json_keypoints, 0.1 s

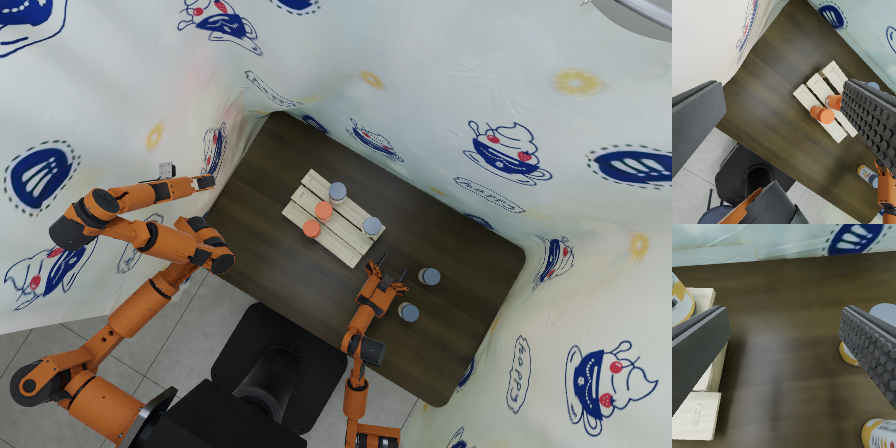R 562 -134 177, 75 -7 -66, -10 -100 0, 71. L 460 371 533, 31 2 -95, 63 -76 18, 73. Camera 457 7 1520, 9 5 -100, 51 -86 0
{"right": {"points": [471.5, -125.5, 255.7, 566.1, -89.2, 177.0, 557.0, -179.6, 176.9]}, "left": {"points": [422.6, 368.2, 646.8, 488.6, 336.1, 541.1, 430.4, 406.2, 524.1]}}

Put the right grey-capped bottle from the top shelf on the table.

{"right": {"points": [456.7, -51.0, 311.8, 543.1, 4.0, 234.0, 551.5, -88.2, 233.2]}, "left": {"points": [422.5, 368.1, 646.7, 488.6, 336.2, 541.1, 430.4, 406.2, 524.1]}}
